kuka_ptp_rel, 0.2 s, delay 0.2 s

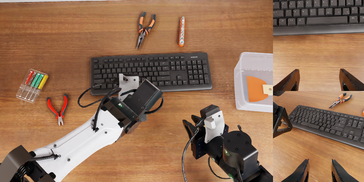R joints 28 25 17 -20 -3 6, 216 -126 167, 76 45 -47, 46 -88 -11, 27. L joints -45 91 59 -36 -21 -40, 292 45 103, 48 2 -88, 0 -100 -2, 49. Camera 27 35 897, 36 -2 -93, -3 -100 1

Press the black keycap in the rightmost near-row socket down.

R: GRIP(26.6)
L: PTP_REL {A1 -0.79, A2 -1.82, A3 -1.70, A4 0.23, A5 -1.00, A6 -0.17}
L: GRIP(50.3)
